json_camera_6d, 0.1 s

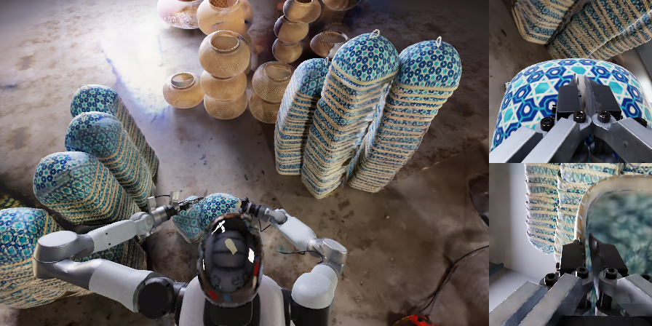R -98 193 1418, -93 -30 23, -37 84 -39, 7. L -207 170 1290, 78 -28 55, 55 -10 -83, 6. Camera 1604, 0 -55 -83
{"right": {"position": [-0.098, 0.193, 1.418], "rotation": [0.070, 0.449, 0.891, -0.373, 0.840, -0.394], "gripper": 0.007}, "left": {"position": [-0.207, 0.170, 1.290], "rotation": [-0.287, -0.955, -0.077, 0.550, -0.098, -0.830], "gripper": 0.006}}

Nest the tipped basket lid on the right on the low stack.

{"right": {"position": [-0.097, 0.193, 1.419], "rotation": [0.069, 0.451, 0.890, -0.375, 0.838, -0.396], "gripper": 0.048}, "left": {"position": [-0.205, 0.169, 1.286], "rotation": [-0.287, -0.955, -0.078, 0.545, -0.096, -0.833], "gripper": 0.000}}
